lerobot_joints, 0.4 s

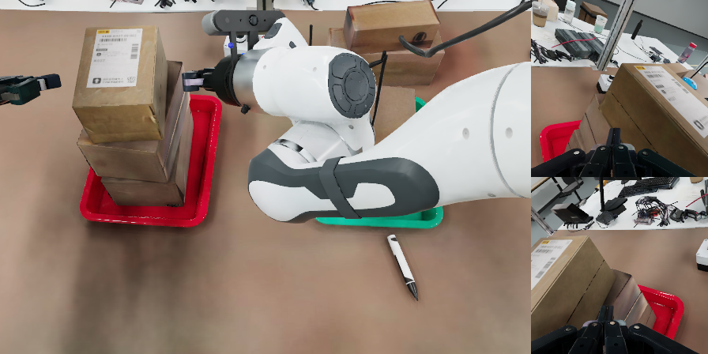R joints 62 29 -10 -109 10 192 27, 509 115 282, 55 61 -57, 46 -79 -40, 1. L joints -31 -19 20 -154 -113 149 111, 496 354 288, 62 -66 -42, -52 -75 41, 0. Camera -8 -3 860, 49 0 -87, 0 -100 0
{"right_j1.pos": 62.5, "right_j2.pos": 29.2, "right_j3.pos": -10.2, "right_j4.pos": -108.9, "right_j5.pos": 9.8, "right_j6.pos": 192.5, "right_j7.pos": 27.2, "right_grip.pos": 1, "left_j1.pos": -31.3, "left_j2.pos": -18.5, "left_j3.pos": 20.1, "left_j4.pos": -154.1, "left_j5.pos": -112.7, "left_j6.pos": 148.8, "left_j7.pos": 111.5, "left_grip.pos": 0}

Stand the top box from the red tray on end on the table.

{"right_j1.pos": 62.9, "right_j2.pos": 30.5, "right_j3.pos": -10.4, "right_j4.pos": -107.6, "right_j5.pos": 10.3, "right_j6.pos": 193.0, "right_j7.pos": 27.3, "right_grip.pos": 1, "left_j1.pos": -31.5, "left_j2.pos": -17.2, "left_j3.pos": 20.2, "left_j4.pos": -153.5, "left_j5.pos": -113.1, "left_j6.pos": 148.0, "left_j7.pos": 112.1, "left_grip.pos": 1}
